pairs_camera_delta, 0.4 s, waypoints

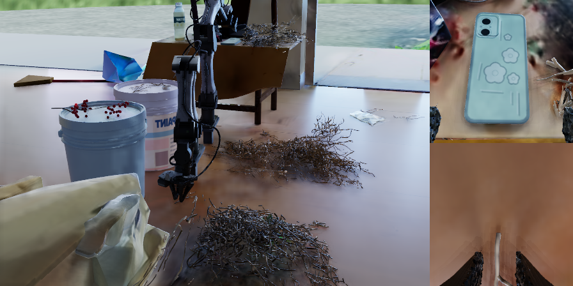R -131 199 1946, -14 98 14, -78 -20 59, 28. L 61 -578 2739, 30 42 86, 93 6 -36, 94. Camera 820, -1 -95 -32

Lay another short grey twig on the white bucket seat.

R: position x=+3 y=+5 z=+2 rotation rx=-0.1 ry=-0.6 rz=-0.8 | L: rotation rx=-0.1 ry=+0.0 rz=+0.0 grip=+1
